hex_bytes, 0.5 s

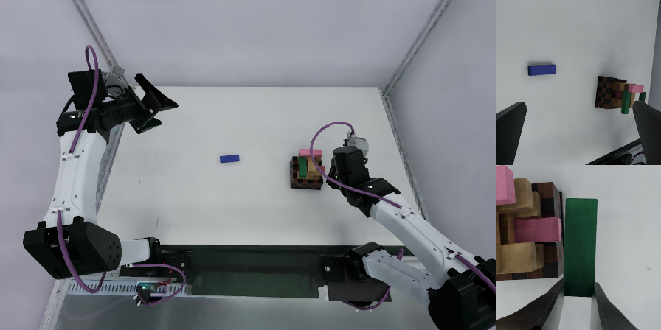R 281 739 366, 16 68 71, 97 2 -24, 24. L -240 553 475, 44 51 74, 69 -72 9, 92. Camera 852, -1 88 48, 100 1 0

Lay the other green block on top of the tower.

81969775B89F7F2795D9D800800800800800800000
